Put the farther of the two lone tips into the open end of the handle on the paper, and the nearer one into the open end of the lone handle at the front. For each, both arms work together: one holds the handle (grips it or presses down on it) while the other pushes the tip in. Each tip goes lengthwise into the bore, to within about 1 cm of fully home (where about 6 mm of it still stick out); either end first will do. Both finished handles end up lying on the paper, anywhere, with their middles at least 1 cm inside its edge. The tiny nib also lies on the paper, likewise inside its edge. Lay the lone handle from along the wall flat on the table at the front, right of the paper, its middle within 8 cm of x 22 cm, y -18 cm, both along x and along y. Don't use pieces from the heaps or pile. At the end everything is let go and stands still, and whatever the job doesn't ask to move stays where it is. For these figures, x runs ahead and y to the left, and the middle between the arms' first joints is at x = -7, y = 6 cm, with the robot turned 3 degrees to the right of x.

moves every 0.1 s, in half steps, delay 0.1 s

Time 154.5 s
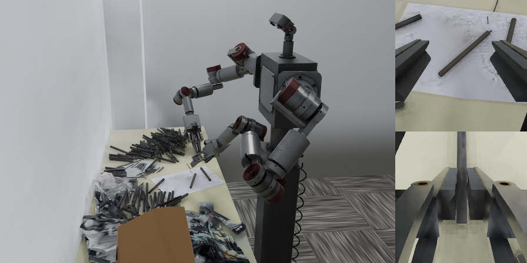C520 R501712743520574436405499468008e528644844 L501688655457571556580500560059e548649546

R500504500
R500506500
R500506500
R500506500
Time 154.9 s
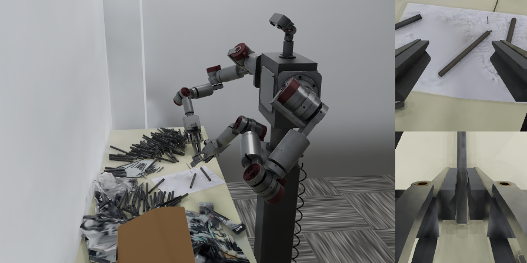C520 R501713743520574436405499468008e528644843 L501688655457571556580500560059e548649546

R500504500
R500504500
R502506500
R502506500
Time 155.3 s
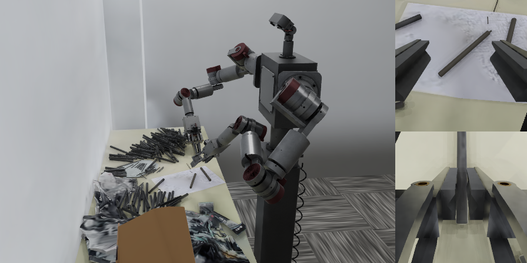C520 R501713743520574436405499468009e529645843 L501688655457571556580500560059e548649546

R500500500
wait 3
R502498502
R502496502
R500498502500500500518
R500500500500500500518
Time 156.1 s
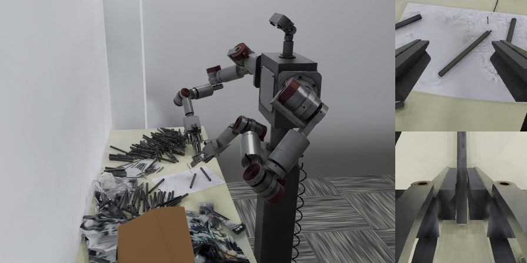C520 R501713742520574436405499468010e529645843 L501688655457571556580500560059e548649546

R500500500500500500515
hold
hold
hold
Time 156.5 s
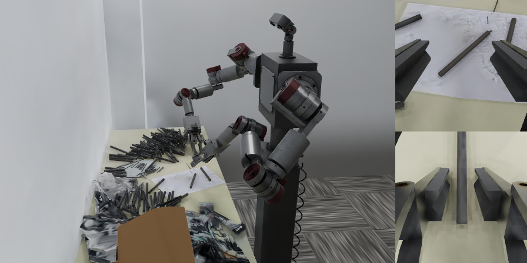C520 R501713742520574436405499468025e528644843 L501688655457571556580500560059e548649546

hold
R500490498
R498480498
R490460483494502497500
R481444466486502497500
R480450462486502497500
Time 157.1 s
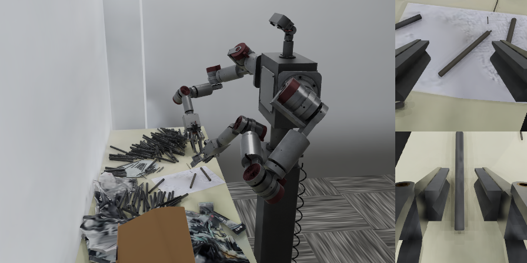C520 R500706740521571433405499469025e527644842 L501688655457571556580500560059e548649546

R482464464488504495500
R490482479492502497500
R499494492
hold
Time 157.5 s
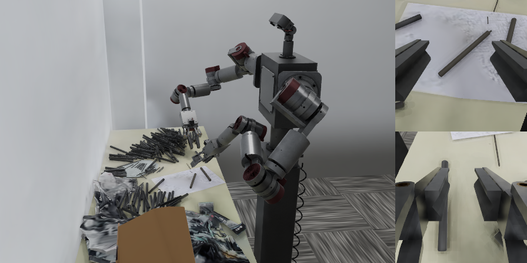C520 R497702735521567429404499471025e525645840 L501688655457571556580500560059e547649546

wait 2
L502502502e500500502
L507510513500498496500e493502511
L513518526501496492500e483502524
L520524538501496488500e476502536
L525530547499494486500e469500549
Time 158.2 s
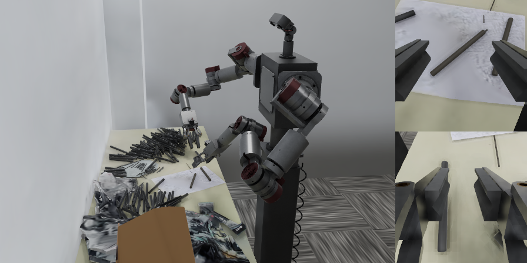C520 R497701735521567429404499471025e525645840 L503691659460572556578495563059e545649551

L529534553497492486500e463498560
L530534557497490488500e461494568
L532536560497490490500e460490574
L530536557495490491500e461486582
